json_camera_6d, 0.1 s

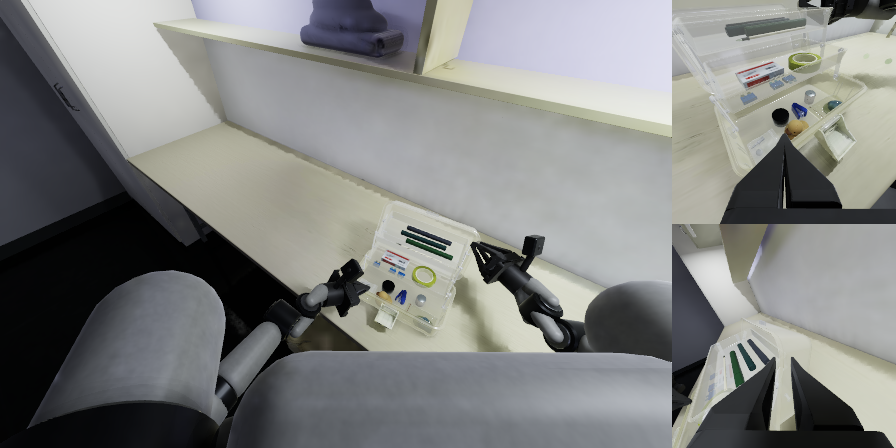R 367 57 661, -42 -63 65, 87 -8 48, 18. L 81 174 685, 85 2 53, 38 68 -63, 0. Base. Camera 683, 0 -71 -71
{"right": {"position": [0.367, 0.057, 0.661], "rotation": [0.257, -0.770, -0.584, 0.871, -0.077, 0.485], "gripper": 0.018}, "left": {"position": [0.081, 0.174, 0.685], "rotation": [0.371, -0.735, -0.567, 0.377, 0.677, -0.631], "gripper": 0.000}, "base": [0.000, 0.000, 0.000]}

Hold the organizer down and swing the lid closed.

{"right": {"position": [0.358, 0.062, 0.645], "rotation": [0.162, -0.721, -0.673, 0.890, -0.187, 0.415], "gripper": 0.000}, "left": {"position": [0.074, 0.193, 0.690], "rotation": [0.394, -0.749, -0.532, 0.378, 0.660, -0.649], "gripper": 0.000}, "base": [0.000, 0.000, 0.000]}
